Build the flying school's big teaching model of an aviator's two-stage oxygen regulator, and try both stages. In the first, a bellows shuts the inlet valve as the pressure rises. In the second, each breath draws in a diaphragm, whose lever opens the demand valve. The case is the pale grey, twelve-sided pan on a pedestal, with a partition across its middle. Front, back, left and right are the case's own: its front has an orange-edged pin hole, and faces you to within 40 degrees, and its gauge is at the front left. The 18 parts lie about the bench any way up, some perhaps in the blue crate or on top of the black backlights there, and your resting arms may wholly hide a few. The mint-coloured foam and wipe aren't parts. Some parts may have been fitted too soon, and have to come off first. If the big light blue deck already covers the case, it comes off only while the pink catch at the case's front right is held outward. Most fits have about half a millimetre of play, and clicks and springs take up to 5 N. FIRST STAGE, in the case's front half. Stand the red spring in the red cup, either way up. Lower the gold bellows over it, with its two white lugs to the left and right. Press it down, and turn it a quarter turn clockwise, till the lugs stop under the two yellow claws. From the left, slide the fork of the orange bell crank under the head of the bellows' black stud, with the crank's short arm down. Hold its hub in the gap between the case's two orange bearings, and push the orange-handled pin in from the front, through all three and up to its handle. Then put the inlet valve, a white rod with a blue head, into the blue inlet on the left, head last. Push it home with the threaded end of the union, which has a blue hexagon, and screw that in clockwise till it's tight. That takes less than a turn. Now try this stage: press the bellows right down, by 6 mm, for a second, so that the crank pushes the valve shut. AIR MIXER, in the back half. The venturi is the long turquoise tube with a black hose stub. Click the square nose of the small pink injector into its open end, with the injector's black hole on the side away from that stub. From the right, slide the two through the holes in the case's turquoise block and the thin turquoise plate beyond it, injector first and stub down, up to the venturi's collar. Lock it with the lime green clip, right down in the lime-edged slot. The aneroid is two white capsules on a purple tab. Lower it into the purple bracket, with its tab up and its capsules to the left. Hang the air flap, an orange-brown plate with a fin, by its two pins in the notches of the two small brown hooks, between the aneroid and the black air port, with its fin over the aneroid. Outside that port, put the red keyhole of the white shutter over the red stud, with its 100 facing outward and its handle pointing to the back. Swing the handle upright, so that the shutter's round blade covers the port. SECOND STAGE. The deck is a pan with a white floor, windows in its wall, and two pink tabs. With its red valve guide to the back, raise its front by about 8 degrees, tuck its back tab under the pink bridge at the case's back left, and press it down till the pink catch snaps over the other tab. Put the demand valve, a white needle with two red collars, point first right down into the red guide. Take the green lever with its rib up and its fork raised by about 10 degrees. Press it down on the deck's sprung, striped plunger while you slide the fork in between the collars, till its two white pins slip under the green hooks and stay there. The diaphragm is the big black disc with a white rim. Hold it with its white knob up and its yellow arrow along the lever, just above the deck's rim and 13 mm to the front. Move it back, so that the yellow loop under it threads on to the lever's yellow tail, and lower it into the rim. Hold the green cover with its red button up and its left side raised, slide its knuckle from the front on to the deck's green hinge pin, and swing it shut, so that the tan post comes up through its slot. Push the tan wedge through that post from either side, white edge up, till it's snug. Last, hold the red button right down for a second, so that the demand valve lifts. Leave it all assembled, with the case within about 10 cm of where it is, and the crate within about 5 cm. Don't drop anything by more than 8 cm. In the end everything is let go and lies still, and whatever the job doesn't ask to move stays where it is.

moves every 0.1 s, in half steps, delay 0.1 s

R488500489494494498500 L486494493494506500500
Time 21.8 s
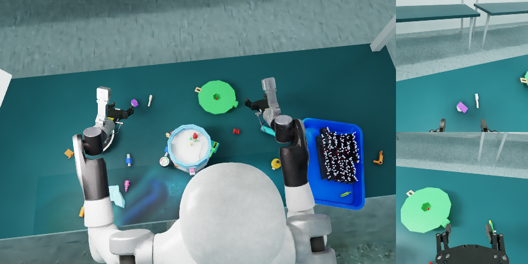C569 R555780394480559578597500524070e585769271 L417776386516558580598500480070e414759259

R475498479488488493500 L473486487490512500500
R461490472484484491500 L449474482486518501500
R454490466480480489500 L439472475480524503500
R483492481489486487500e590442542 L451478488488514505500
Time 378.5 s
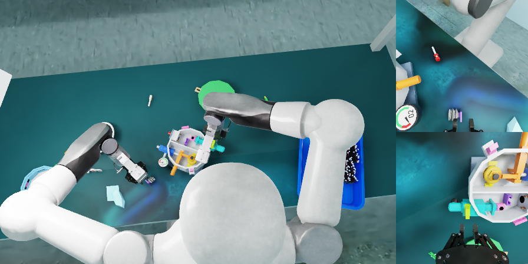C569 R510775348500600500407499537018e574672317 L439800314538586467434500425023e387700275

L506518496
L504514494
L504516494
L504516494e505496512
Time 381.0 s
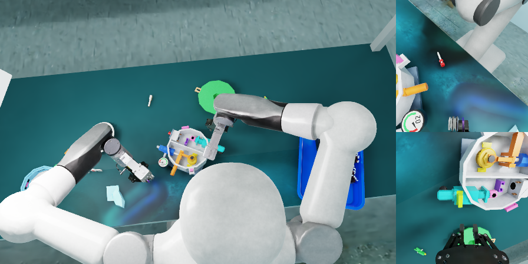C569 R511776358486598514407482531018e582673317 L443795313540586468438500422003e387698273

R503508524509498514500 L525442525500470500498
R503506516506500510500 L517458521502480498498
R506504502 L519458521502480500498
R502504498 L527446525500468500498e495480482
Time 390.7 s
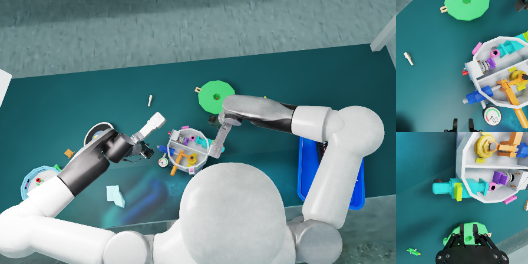C569 R512777362479596519408474529018e589678317 L445784342520593530569508428022e384699265

L427512485494520508500
L454506490496510506500
L456506492498510504500
L441512487496520506500
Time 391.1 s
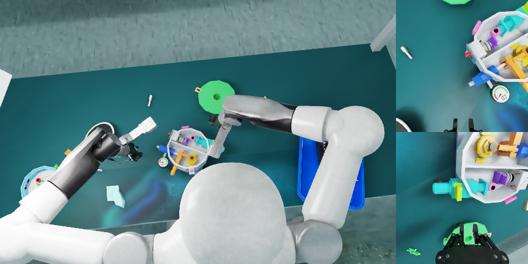C569 R512777362479596519408474529018e589678317 L434786339520595524559508419022e382698260

L427514485494520508500
L454508490496512506500
L454508490496512506500
L441510487496520506500
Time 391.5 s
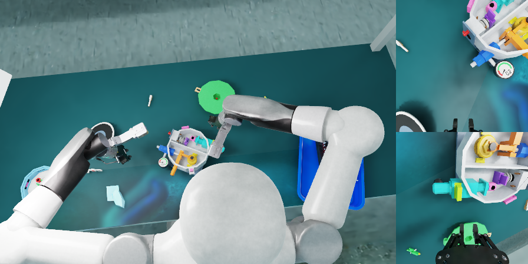C569 R512777362479596519408474529018e589678317 L422788337518597519547508412022e382698257

L429512487496518508500
L456508490496510506500
L456508490496512504500
L441512485496520506500
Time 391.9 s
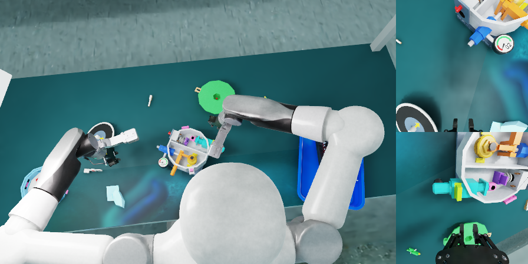C569 R512777362479596519408474529018e589678317 L412790335516598515537508408022e382698255

L427514483494520508500
L456508490496512506500
L456508492496512506500
L441510485496520506500
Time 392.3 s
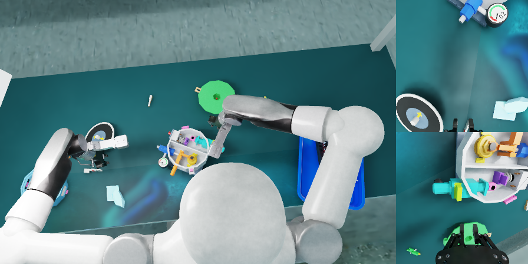C569 R512777362479596519408474529018e589678317 L401792333513599510524507403022e381698254

L429512483494520508500
L455510488496510506500
L456510490496512506500
L441512485496520508500
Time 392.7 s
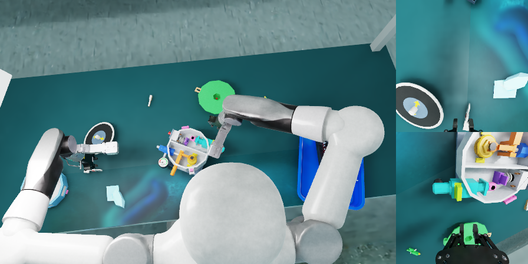C569 R512777362479596519408474529018e589678317 L388793330509599505510505401022e381698254

L431514483494520508500
L459510488494512504500
L470520491496508504500
L468528491498510506500
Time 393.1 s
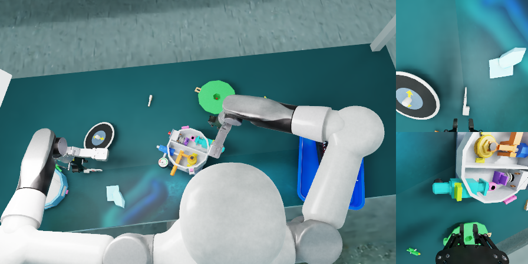C569 R512777362479596519408474529018e589678317 L378796328506600502498502400022e382698256

L469530489496510506500
L476524491496508502500
L486514495
L494514496
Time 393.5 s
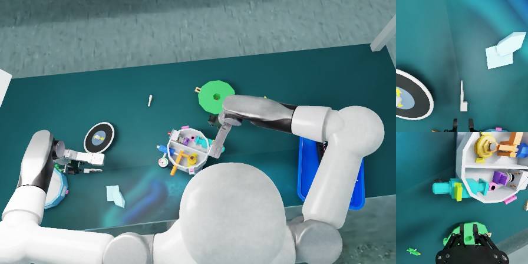C569 R512777362479596519408474529018e589678317 L372800327503600500492500400022e382698258

L500518498
L500520496
L502518496
L502518498
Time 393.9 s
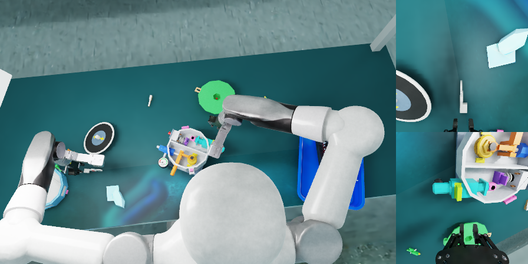C569 R512777362479596519408474529018e589678317 L372803327503600500491500400022e382699260

L500518498
L500516496
L500510496
L502504498
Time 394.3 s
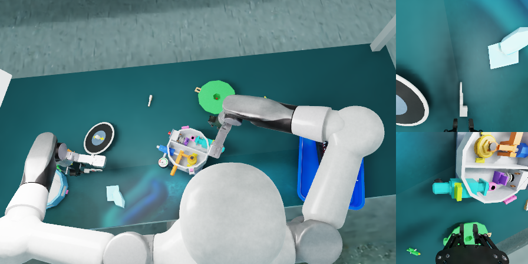C569 R512777362479596519408474529018e589678317 L372806327503600500491500400022e383699261

hold
hold
L506512498
L510518496502500496500
L510518494
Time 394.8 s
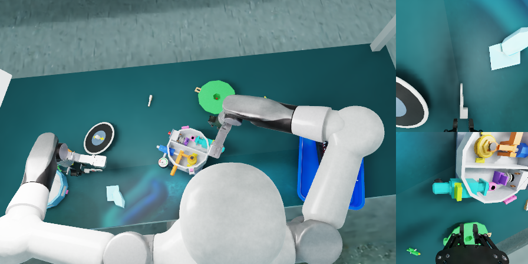C569 R512777362479596519408474529018e589678317 L372807327504600501491501400022e383699262

L504512494
L502512496
L502514498
L500516498
